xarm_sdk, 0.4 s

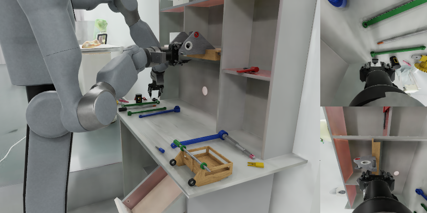R 583 74 332, 97 25 1, 1 0 -100, 50. L 580 495 36, 13 58 -80, -97 22 0, 47. Camera 25 -881 410, 38 88 -28, 92 -40 0
right.set_servo_cartesian([582.9, 74.0, 332.4, -89.6, 0.0, -75.6])
right.set_gripper_position(419)
left.set_servo_cartesian([579.5, 494.6, 35.5, 179.9, 36.5, -103.0])
left.set_gripper_position(389)

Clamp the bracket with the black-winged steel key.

right.set_servo_cartesian([582.9, 73.9, 332.1, -89.6, 0.0, -75.6])
right.set_gripper_position(415)
left.set_servo_cartesian([584.3, 505.0, 25.5, 180.2, 36.6, -102.9])
